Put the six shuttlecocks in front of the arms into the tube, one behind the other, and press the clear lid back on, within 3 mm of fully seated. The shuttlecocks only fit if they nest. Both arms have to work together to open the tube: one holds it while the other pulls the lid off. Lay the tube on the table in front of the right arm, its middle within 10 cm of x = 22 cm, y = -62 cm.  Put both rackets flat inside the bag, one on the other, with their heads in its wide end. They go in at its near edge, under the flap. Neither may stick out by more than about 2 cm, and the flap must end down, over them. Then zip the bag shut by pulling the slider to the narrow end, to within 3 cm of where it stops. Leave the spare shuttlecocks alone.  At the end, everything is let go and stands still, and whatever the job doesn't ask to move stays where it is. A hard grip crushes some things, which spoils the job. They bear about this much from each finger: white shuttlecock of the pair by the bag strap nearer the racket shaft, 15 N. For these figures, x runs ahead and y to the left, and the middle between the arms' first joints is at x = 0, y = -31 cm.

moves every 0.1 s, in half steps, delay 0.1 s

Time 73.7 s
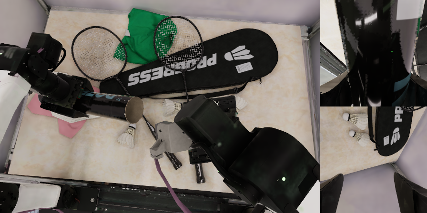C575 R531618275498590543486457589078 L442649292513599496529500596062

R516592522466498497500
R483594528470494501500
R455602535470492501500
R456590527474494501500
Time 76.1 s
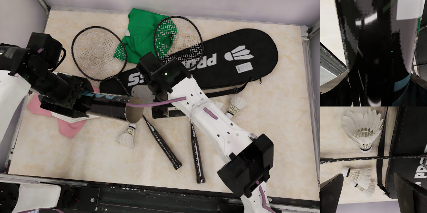C575 R511667302504600509491491599078 L442649292513599496529500596062

R492540481480502498500
R490542483480502498500
R494538481480502498500
R498534476482502500500
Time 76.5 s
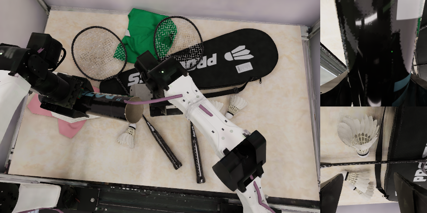C575 R509669304504600508491492599078 L442649292513599496529500596062

R499528474482502500500
R501526474482502500500
R503526472482500498500
R501526472482500498500
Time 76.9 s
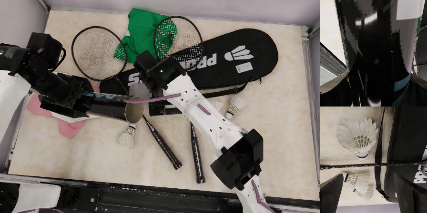C575 R509670304504600507492493599078 L442649292513599496529500596062

R502524476484500500500
R502520482488500499500
R501512490494500501500
R499504494
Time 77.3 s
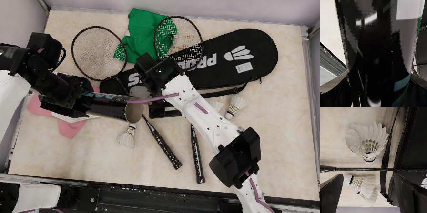C575 R509673301504600501492499600078 L442649292513599496529500596062

R502502498
hold
hold
hold
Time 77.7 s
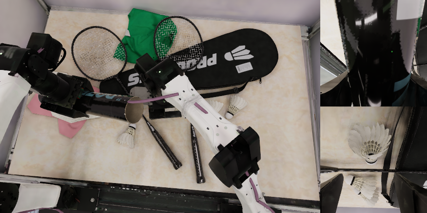C575 R509674300504600500492501600078 L442649292513599496529500596062

hold
R500498504
R500496504
R500496504
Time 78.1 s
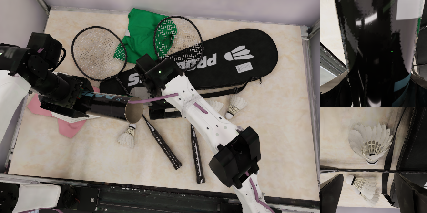C575 R509674300504600499492501600078 L442649292513599496529500596062

R498496502
R500494502
R498520502502498500484
R500540504502496500484
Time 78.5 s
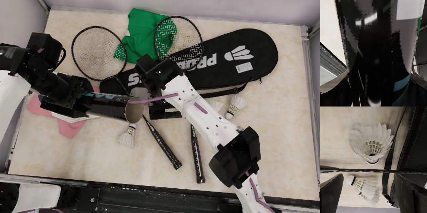C575 R509674300504600499492501600076 L442649292513599496529500596062

R498554504502496500488
R495546511504496502500
R490536517506496503500
R492530517506496503500
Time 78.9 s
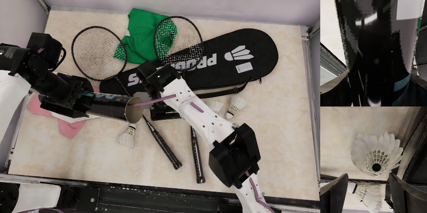C575 R510682298506600497492504600062 L442649292513599496529500596062

R493530513504496502500
R497532508
R497530508
R499532506
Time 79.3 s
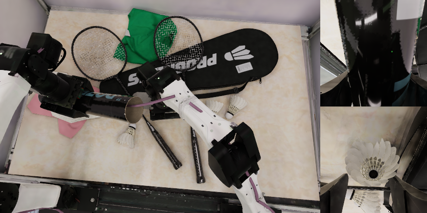C575 R509684299504600499492502600062 L442649292513599496529500596062

R499532506
R499530506
R499526506
R500524504
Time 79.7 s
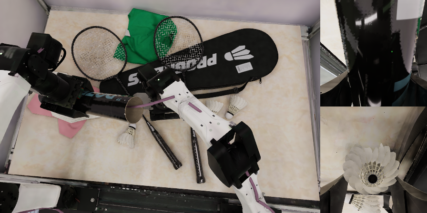C575 R509686300504600500492501600062 L442649292513599496529500596062

R502522502
R502522500500494498500
R502520502500494498500
R500518502
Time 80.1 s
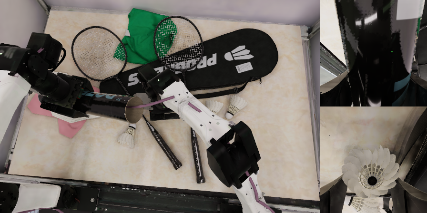C575 R509688299504600500491501600062 L442649292513599496529500596062

R499510506
R498508504
R500506504
hold
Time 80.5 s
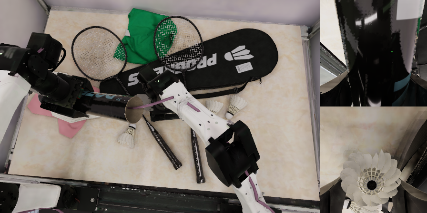C575 R509689300504600500490501599062 L442649292513599496529500596062

hold
hold
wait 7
R500496500500500500495
R500498500500500500495
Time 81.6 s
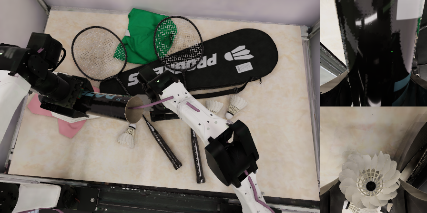C575 R509689300504600500489500599062 L442649292513599496529500596062

R500498500500502500492
R500498500500502500492
R500500500500500500492
R500500498500500500492
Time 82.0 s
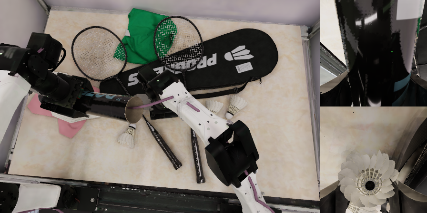C575 R509689301504600500489500599051 L442649292513599496529500596062

R502502498500500500492
R502502498498500500492
R504502498498500500495
R502502496498500498495
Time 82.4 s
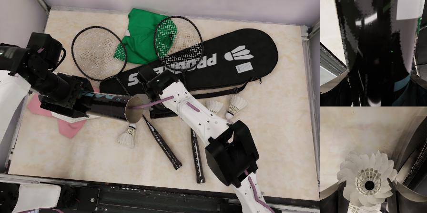C575 R509689301504600501489500599048 L442649292513599496529500596062

R500502496498500500506
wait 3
R500454498
R498408496500502502500
R495380492502508516500
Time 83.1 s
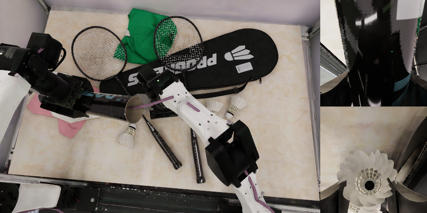C575 R509687301504600500489500599047 L442649292513599496529500596062

R494372484505516528500
R499388470504524540500
R497392470507530548500
R492402477510532555500
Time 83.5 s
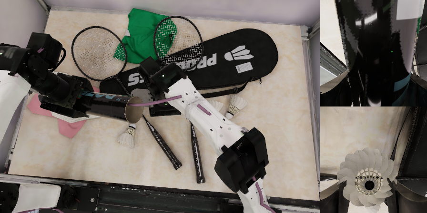C575 R509675298496600500494500600047 L442649292513599496529500596062

R481414490514534559500
R473422493514534561500
R469422495514534563500
R465418495517534565500
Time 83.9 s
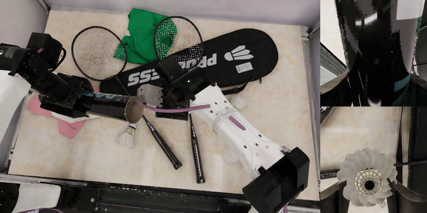C575 R510665293476597504509498600047 L442649292513599496529500596062

R466412497519534566500
R464410500519534566500
R464406502519532566500
R462404504519530568500
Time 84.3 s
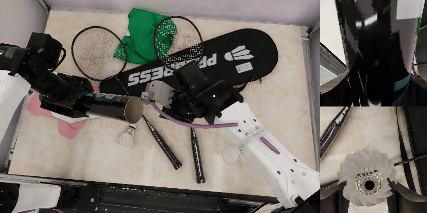C575 R510658289456589513526498597047 L442649292513599496529500596062

R462402502519530568500
R466402501519532568500
R468402503519532568500
R468400503521530568500
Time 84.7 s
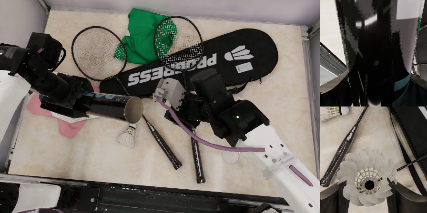C575 R508651286439575525540502592047 L442649292513599496529500596062

R470396505521530568500
R470392505521530568500
R472390505523530568500
R476388504523532568500
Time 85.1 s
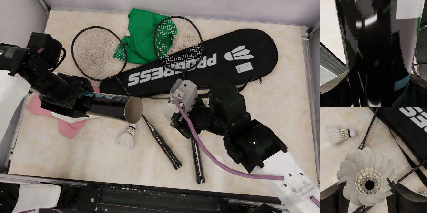C575 R507644284428558538552509585047 L442649292513599496529500596062

R478388502523532566500
R478384502523532566500
R480382502525532566500
R482384498525532566500
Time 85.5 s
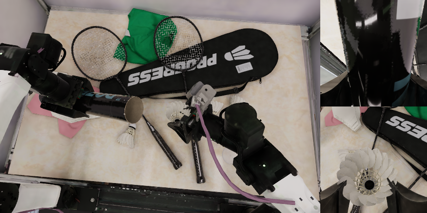C575 R506636282423538552561520576047 L442649292513599496529500596062

R485384495525534566500
R490380497525536568500
R494376497525536568500
R498376496523536570500
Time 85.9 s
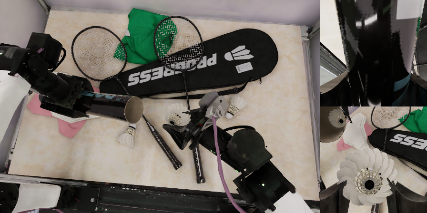C575 R503628279425518563565531569047 L442649292513599496529500596062

R504376496523538570500
R507376491523538570500
R511378491523540572500
R515378490523540572500
